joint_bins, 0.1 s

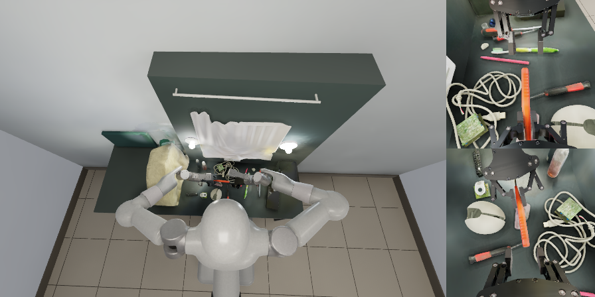R joints 84 55 -111 -116 63 27 15, 337 -27 146, 11 63 -77, 99 -17 0, 35. L joints -51 58 84 -96 -35 -4 -41, 350 76 106, 4 -82 -58, -99 3 -11, 9. Camera 40 7 1332, 41 3 -91, 4 -100 -1

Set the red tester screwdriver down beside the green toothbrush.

128 128 128 128 128 128 128 123 126 123 128 133 130 124 121 0
